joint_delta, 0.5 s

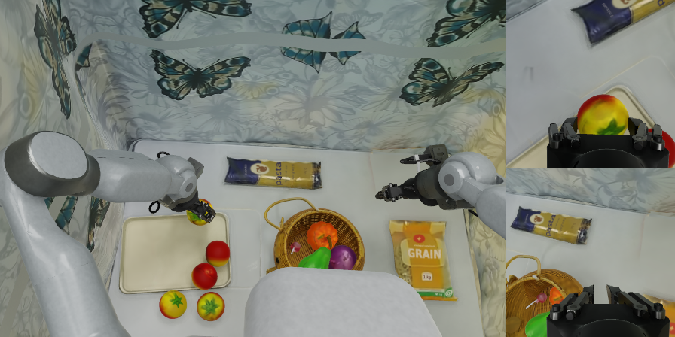R joints 70 28 -125 103 124 -40 6, 484 -282 217, 24 29 -93, 29 -93 -21, 22. L joints -49 -63 125 -95 -129 25 -10, 461 183 92, 13 -11 -99, -50 -87 3, 70. Camera 18 34 1287, 44 1 -90, 5 -100 2

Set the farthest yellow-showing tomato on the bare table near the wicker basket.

R500500500500500500500501 L459479462286391397326460
